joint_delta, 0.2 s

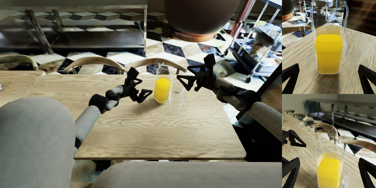R joints 0 54 -12 -119 43 1 -25, 567 -130 256, 66 74 -9, 74 -67 -1, 88. L joints 0 32 -16 -108 18 12 -38, 570 44 168, 52 -81 -26, -84 -54 0, 89. Torso joints 658. Base. Camera 64 60 638, 70 1 -72, 1 -100 0

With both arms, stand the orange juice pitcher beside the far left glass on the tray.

done
